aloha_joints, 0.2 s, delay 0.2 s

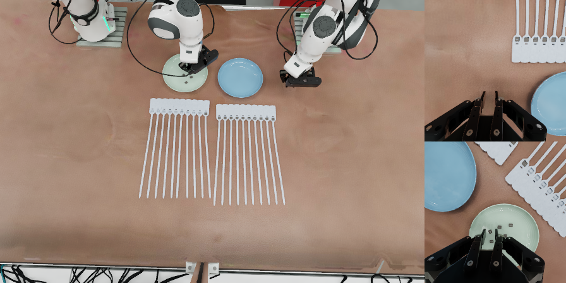R joints 34 23 29 -133 -20 152 38, 204 -56 43, -5 1 -100, 65 -76 -4, 27. L joints -20 -1 -12 -169 -4 167 -29, 269 359 41, -1 0 -100, -1 -100 0, 27. Camera 860 20 1022, -31 1 -95, -2 100 1
[-0.340, -0.009, -0.217, -2.952, -0.070, 2.914, -0.500, 0.31, 0.597, 0.404, 0.502, -2.324, -0.354, 2.646, 0.670, 0.31]

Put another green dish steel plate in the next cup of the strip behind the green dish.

[-0.340, -0.009, -0.217, -2.952, -0.070, 2.914, -0.500, 0.30, 0.600, 0.375, 0.508, -2.454, -0.436, 2.750, 0.652, 0.30]
